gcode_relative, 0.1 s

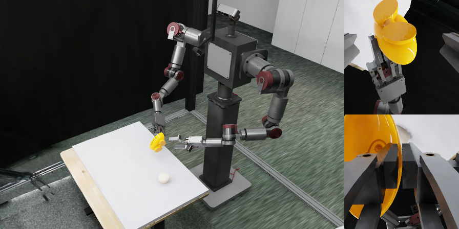R 461 10 102, 41 82 -39, -82 16 -54, 4. L 445 109 158, 57 -77 -28, 50 5 87, 81. Camera 1247 1303 1346, -46 -68 -56, -83 56 0

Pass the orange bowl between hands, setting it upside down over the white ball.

T1 G91 G1 X0.0 Y0.0 Z0.0 A0.0 B0.0 C0.0 S0.0
T2 G91 G1 X0.4 Y-1.2 Z0.3 A-0.1 B0.1 C-0.2 S82.6
